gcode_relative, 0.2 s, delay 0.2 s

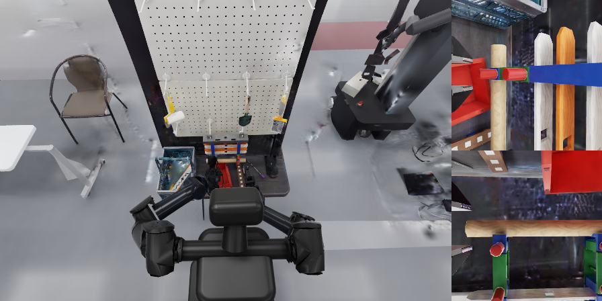R 556 -90 125, 99 17 -1, 1 0 100, 39. L 522 96 170, 77 2 -63, 3 -100 0, 25. Camera -156 18 1342, 57 1 -82, 0 -100 -1

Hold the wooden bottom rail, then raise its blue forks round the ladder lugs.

T1 G91 G1 X9.5 Y1.6 Z-0.2 A-0.2 B-0.1 C2.1 S41.0
T2 G91 G1 X0.0 Y0.0 Z0.0 A0.0 B0.0 C0.0 S25.9
